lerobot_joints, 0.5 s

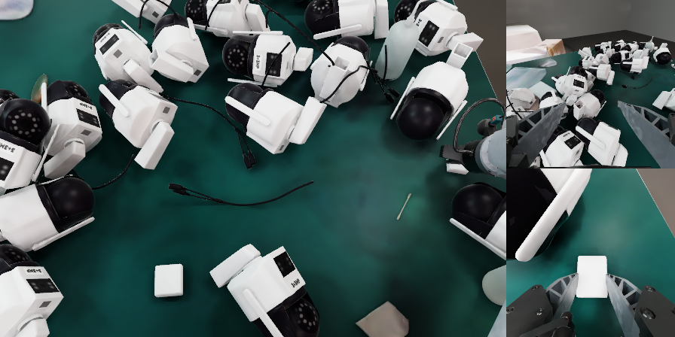R joints 11 -48 -95 -63 156 10 13, 457 -534 17, 38 -12 -92, -29 -96 0, 35. L joints -2 54 4 -127 -64 23 -44, 262 403 312, 77 -31 -55, -39 -92 -3, 83. Camera 95 -36 816, 44 -5 -90, -11 -99 0
{"right_j1.pos": 10.6, "right_j2.pos": -48.0, "right_j3.pos": -95.1, "right_j4.pos": -62.6, "right_j5.pos": 156.2, "right_j6.pos": 9.7, "right_j7.pos": 12.8, "right_grip.pos": 42, "left_j1.pos": -2.4, "left_j2.pos": 54.1, "left_j3.pos": 3.9, "left_j4.pos": -127.0, "left_j5.pos": -63.5, "left_j6.pos": 23.2, "left_j7.pos": -44.3, "left_grip.pos": 100}

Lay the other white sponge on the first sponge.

{"right_j1.pos": 20.3, "right_j2.pos": -47.2, "right_j3.pos": -99.8, "right_j4.pos": -71.0, "right_j5.pos": 154.1, "right_j6.pos": 8.5, "right_j7.pos": 11.3, "right_grip.pos": 0, "left_j1.pos": -2.4, "left_j2.pos": 54.1, "left_j3.pos": 3.9, "left_j4.pos": -127.0, "left_j5.pos": -63.5, "left_j6.pos": 23.2, "left_j7.pos": -44.3, "left_grip.pos": 100}
